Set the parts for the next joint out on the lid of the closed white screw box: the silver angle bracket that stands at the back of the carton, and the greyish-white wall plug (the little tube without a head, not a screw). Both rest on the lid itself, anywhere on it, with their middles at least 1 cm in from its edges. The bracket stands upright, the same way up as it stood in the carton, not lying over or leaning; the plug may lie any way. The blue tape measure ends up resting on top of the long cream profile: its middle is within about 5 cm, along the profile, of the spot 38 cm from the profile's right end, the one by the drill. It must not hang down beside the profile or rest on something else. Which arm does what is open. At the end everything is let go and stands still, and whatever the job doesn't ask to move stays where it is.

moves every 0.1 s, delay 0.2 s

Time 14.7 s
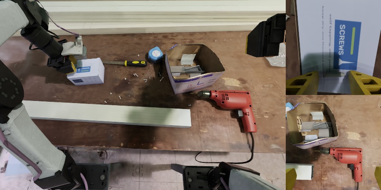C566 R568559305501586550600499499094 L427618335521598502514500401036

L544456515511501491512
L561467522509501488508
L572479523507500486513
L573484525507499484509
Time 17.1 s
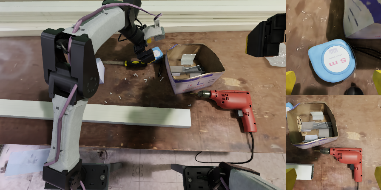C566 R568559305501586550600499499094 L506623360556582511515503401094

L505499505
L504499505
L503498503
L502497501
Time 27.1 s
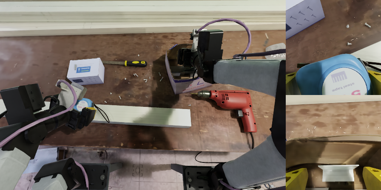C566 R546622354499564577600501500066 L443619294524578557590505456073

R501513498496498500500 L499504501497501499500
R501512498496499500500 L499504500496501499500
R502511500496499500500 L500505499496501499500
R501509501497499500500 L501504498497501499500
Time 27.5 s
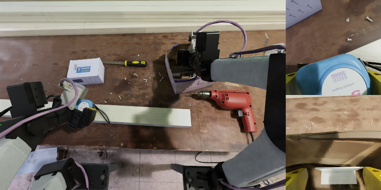C566 R546626355500566575600500500066 L443622294525581553590501456073

R502508501497499500500 L501504498
R502508501497499500500 L501504497
R502507501497499500500 L501504497
R502507499497499500500 L501504497
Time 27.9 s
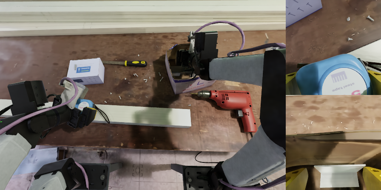C566 R546627356500567575600500500066 L442622295525582552590500456073

R502506497497499500500 L501504496
R502506497 L501504496
R502506497 L501504496
R502506497 L501504496
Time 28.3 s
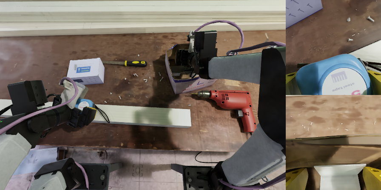C566 R546627357500567575600500500066 L442622295525582552590500456073

R502505497 L501503496
R501503497 L501503497
R500501498 L501503497
L501503497
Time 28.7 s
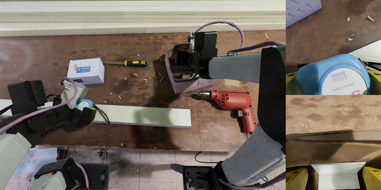C566 R547629356500568573600500500066 L443622295526582552590500456073

L501502497
L501502498
L500501498
hold
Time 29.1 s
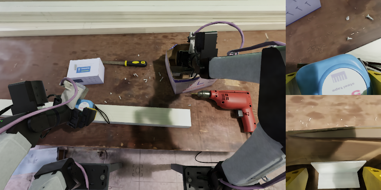C566 R546629356499569573600500501066 L443623294526582551590499456073

hold
hold
hold
R502499500
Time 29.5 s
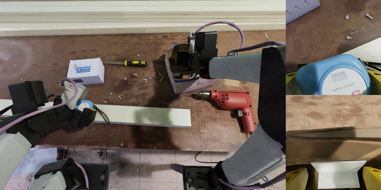C566 R547629356499569573600500501066 L443623294526582550590499456073

R503499500
R503500500
R503499500
R502499500
R502500500
R502499500
R502499500
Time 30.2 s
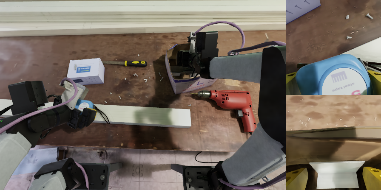C566 R547629356499569573600500501066 L443623294526582550590499456073

R502499500
R502499500
hold
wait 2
R501499498
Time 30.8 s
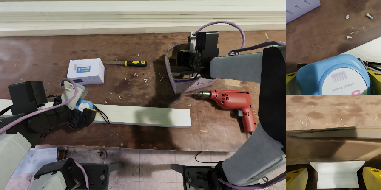C566 R547629356498569573600501502066 L443623294526582550590499456073

R501500497
R501500497500500499506
R501500497500500499506
R501500497
R501500497
R501500497
R501499498
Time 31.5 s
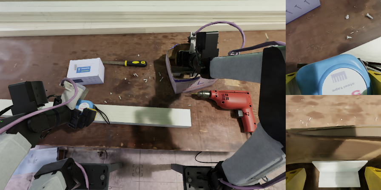C566 R547629356498569573600501502071 L443623294526582550590499456073

R500497500
R500496501
R500495501
R500496501
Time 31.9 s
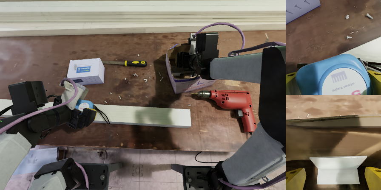C566 R547630355498569572600500502071 L443623294526582550590499456073

R499496501
hold
hold
hold
R499501501500500497500
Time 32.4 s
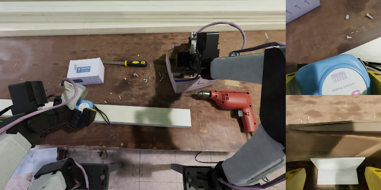C566 R547629355499569573600500502071 L443623294526582550590499456073

R499501501500500495500
R500502501500500491500
R500503501500500488500
R500504502500500486500
R499506502499500486500
R500507502499500487500
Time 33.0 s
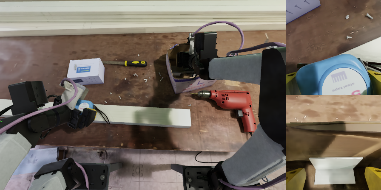C566 R548629355505568573600492501071 L443623294526582550590499456073

R500508503499500489500
R500509503499500493500
R500510503499500496500
R499511503498500498500
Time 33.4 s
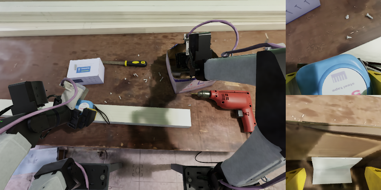C566 R548628355513566574598480501071 L443623294526582550590499456073

R498511502
R497512502
R497510502
R497504503
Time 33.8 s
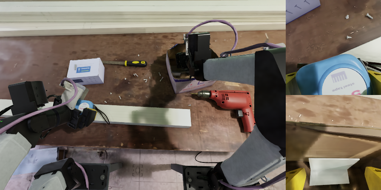C566 R549629355515566573597477500071 L443623294526582550590499456073

R498499503
R499498502
hold
hold
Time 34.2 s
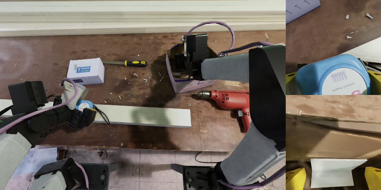C566 R548630356515567573597477501071 L443623294526582550590499456073

hold
R500501501
R500502504
R500502505500501500500
R500502505
R501502502
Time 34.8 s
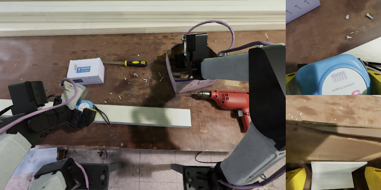C566 R548630357515567573597477501071 L443623294526582550590499456073

R501501501
hold
hold
R501501501500501500495 L500500500500500500522
R501501501500501500495 L500500500500500500522
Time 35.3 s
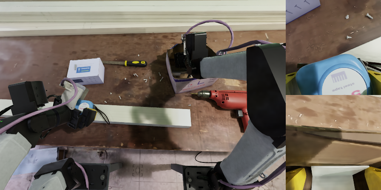C566 R548631358515567573597477501071 L443623294526582550590499456073

R501501501500501500492 L500501500499500501515
R500500500500500501492
R500500500500500501492
R499499500500500501492
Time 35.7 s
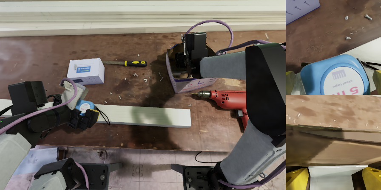C566 R548631358516567573597476500064 L443623294526582551589499455094

R499499500500500501495
R499500500500500501495
R499499500500500501506
hold
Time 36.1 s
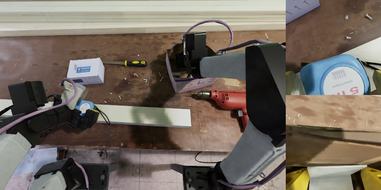C566 R548631358516567573597476500062 L443623294526582550590499455094

hold
hold
hold
hold
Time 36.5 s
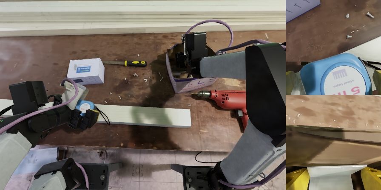C566 R548631358516567572597477500062 L443623294525583550590499456094

R500496499
R499493498502500500500
R499489497
R498485496503500500500
R498485496503500500500
R498486496503499500500
R500489496
R500492495
R501492495
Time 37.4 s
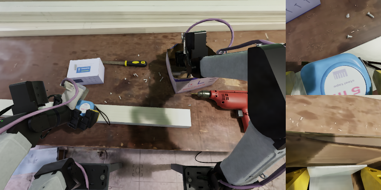C566 R547629358515566573597478500062 L442623294525583550590499456094

R501492495
R500492497
R500495500
hold
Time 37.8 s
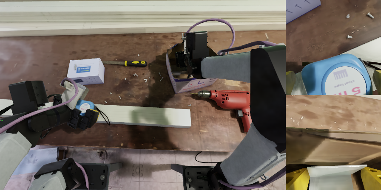C566 R547628357515566574597478500062 L442623294525583550590500456094

hold
hold
hold
hold
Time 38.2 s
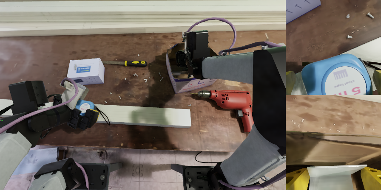C566 R547627357515565574598478500062 L442623294525583550590499456094

R499487497503500500508 L500489499508500502500
R498473493506500501500 L499479499516500504500
R496457490510501502500 L498470497522500506500
R495444492514501502500 L498473494523500506500
R492438494512497502500 L499478493520500506500
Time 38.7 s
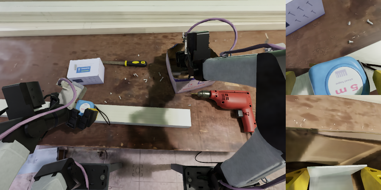C566 R547624355514564576598478500062 L442617295523577559590507456094

R489438495508493502500 L498480493519500506500
R478445495505487502500 L499475495509498503500
R465451496502482501500 L499470496499495500500
R447465496501479501500 L497462499492492497500
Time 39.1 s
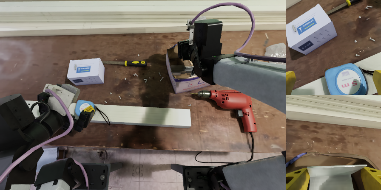C566 R544604353510552585598480500062 L442605294517560578589525461094

R437478495501479500500 L494455500490489496500
R432492493500481500500 L479463503486485494500
R432497493501482501500 L467472505483483493500
R434496496502484501500 L453487510482484493500
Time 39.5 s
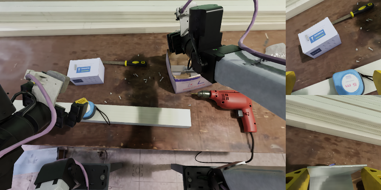C566 R528593351493549587596481519062 L441590295515562577591522465094

R434497499503484501500 L449497512484487492500
R433498501504484502500 L452505512487492493500
R433498501504484502500 L457505513491496494500
R433497501504484502500 L468507511492498495500
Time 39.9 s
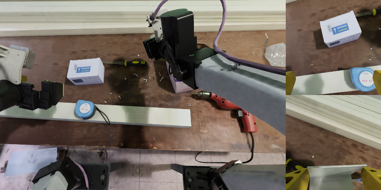C566 R507592347476548585591480536062 L425584300504575566598509484094

R432495501505484502500 L476506509492498495500
R430495501505484503500 L488505505494500496500
R430497500505484502500 L496503501497501497500
R430498500504484502500 L501502497
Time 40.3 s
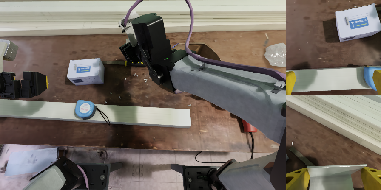C566 R486592345461545581583480551062 L413587304505582557599501490094

R430498499504484502500 L501499498
R430501499504483502500 L501499499
R431504498504482502500
R437516498502484501500
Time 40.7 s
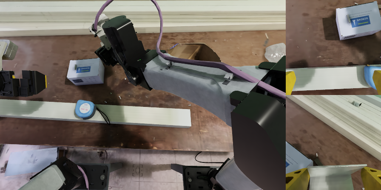C566 R464592343447541575574479564062 L412588304507583555600499490094

R442525497500487499500
R454532498498492498500
R464535499497495497500
R476532501497498497500
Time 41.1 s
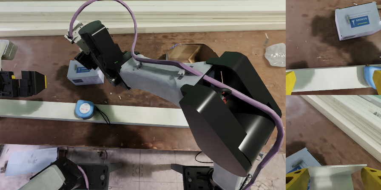C566 R445596341437539567564478574062 L412588304507583556599498489094

R483528503497499497500
R490519505498500498500
R494512505
R496509504
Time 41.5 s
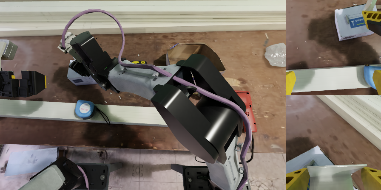C566 R437604339435543563560478577062 L412588304508583556599499489094

R496509504
R496508504
R497509504
R498509503
R500509501
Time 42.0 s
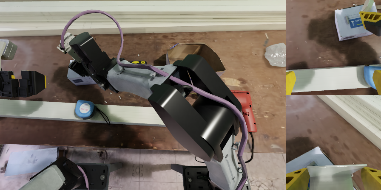C566 R436605340435543563560478577062 L412588304508582556599499489094

R500505501
hold
R500498501
hold
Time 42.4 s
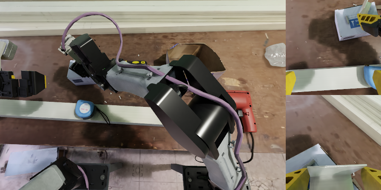C566 R436607340436544562559478577062 L412588304508582556599499489094

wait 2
R502505498499501499500
R504509497498501498500
R505512495497501498500
R505513495497501498500
R506515494497501497500
R507517494496501497500
R507517493496501497500
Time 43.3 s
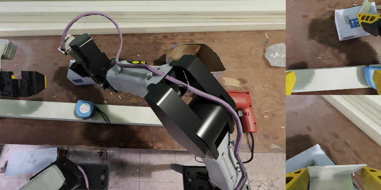C566 R436607340436545562560478577062 L412588304508582556599499489094

R507517493496501497500
R507516494496501497500
R506515494497500497500
R506513495497500498500
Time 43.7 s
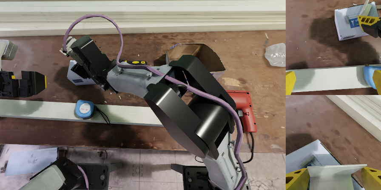C566 R437610339437547562560478577062 L412588304508583556599499489094

R505512495498500498500
R505511495
R504509496
R504509496
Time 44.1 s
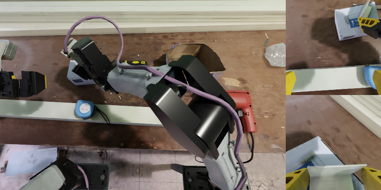C566 R437611339437548562559478577062 L412588304508583556599499489094

R504508496
R503506497
R502502498
R502502498
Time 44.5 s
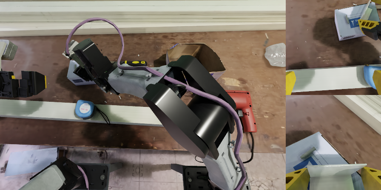C566 R438613338438549561559478578061 L412588304508583556599499489094

R502502498
R502502498
R502502498
R502502498
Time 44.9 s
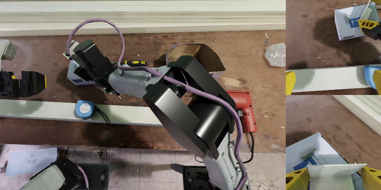C566 R438613338437548562559478577061 L412588304508583556599499489094

R502502498
R502502498
R501502498
R501502499
R501502499498500499524
R501502499498500499524
R500498500500500500514
R497495501
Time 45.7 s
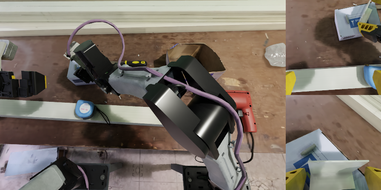C566 R439614338439550561559478577077 L412588304508583556599499489094

R497495501
R497495501
R503484497502500502500
R509474493503500503500
R517464487503500503500
R520452484504500504500
R520447482504500504500
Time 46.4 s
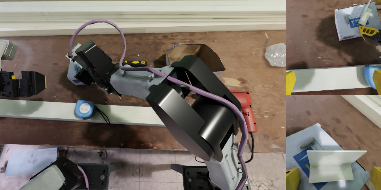C566 R442614336440552560559479578084 L412588304508583556599499489094

R521449480503500503500
R520459481501500501500
R519469481
R515478485499500499500
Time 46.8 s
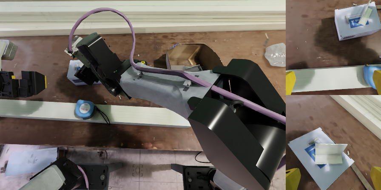C566 R449600330439551561560479577084 L412588304508583556599499489094

R513484487
R507488493
R503492497
R500493500
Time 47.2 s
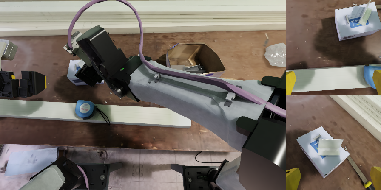C566 R454594325440553560559479578084 L412588304508583556599499489094

R499493501
R499492501503500502500
R498491502503500503500
R498491502503500503500
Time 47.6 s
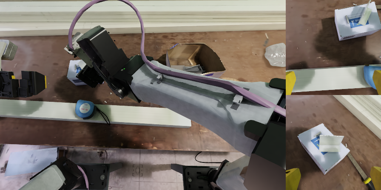C566 R455594324441554559559479578084 L412588304508583556599499489094

R498490502503500503500
R498490502503500503500
R499493502
R499497501
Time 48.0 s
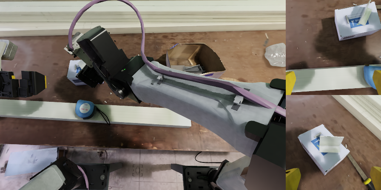C566 R455593324440553560559479578084 L412588304508583556599499489094

hold
R500502500
R500502500
R500502500
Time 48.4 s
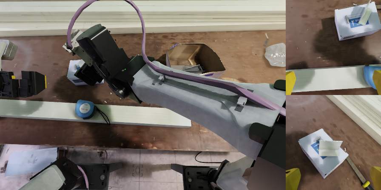C566 R454591324439551561559479578084 L412588304508583556599499489094

R500502500
hold
R500502500
hold
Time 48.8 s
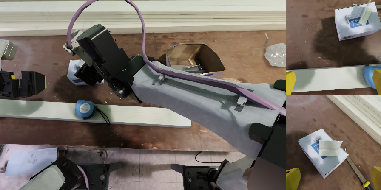C566 R454591324439551561559479578084 L412588304508583556599499489094

hold
hold
hold
hold
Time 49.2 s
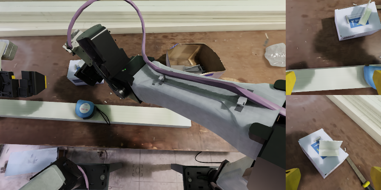C566 R454591324439551561559479578084 L412588304508583556599499489094

hold
hold
hold
hold
